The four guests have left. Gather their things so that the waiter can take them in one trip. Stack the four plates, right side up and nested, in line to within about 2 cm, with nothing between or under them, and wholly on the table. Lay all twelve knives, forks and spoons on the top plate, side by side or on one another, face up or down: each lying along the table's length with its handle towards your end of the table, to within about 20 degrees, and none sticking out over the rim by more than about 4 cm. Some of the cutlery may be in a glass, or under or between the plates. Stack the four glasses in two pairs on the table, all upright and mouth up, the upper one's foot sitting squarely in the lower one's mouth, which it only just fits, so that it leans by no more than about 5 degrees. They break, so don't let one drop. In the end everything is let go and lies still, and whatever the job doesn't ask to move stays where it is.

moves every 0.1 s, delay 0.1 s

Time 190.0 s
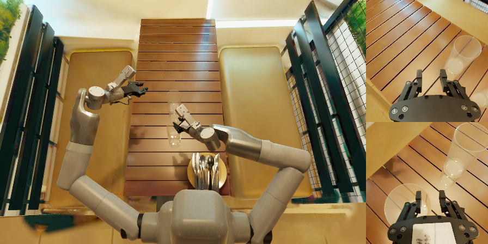C567 R494734354448563557573500568030e604687292 L453716392562554557568500426029e395700280

R500491499
R500483500
R501472499
R503468496
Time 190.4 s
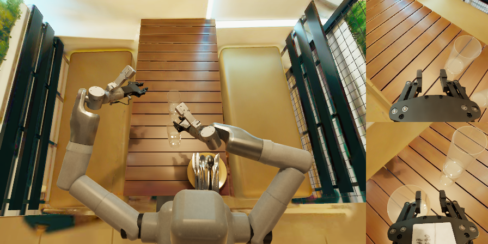C567 R494728354448564556573500568030e604684291 L453716392562554557568500426029e395700280

R506465494e505492493
R509467493e507494492
R505480496
R502493499
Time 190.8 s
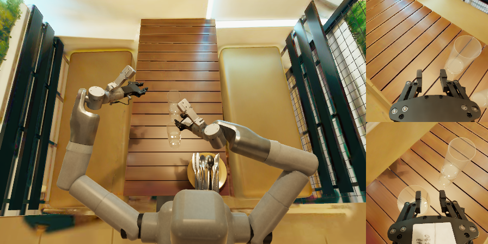C567 R496716351448563557573499568030e605681289 L453716392562554557568500426029e395700280

hold
hold
hold
hold
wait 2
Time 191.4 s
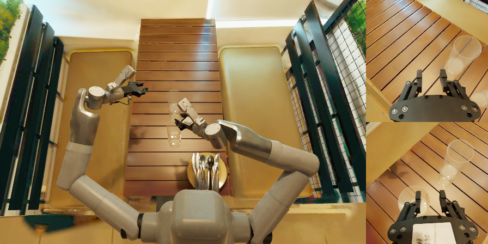C567 R496716351448564557573500568030e605681289 L453716392562554557568500426029e395700280

hold
hold
hold
hold
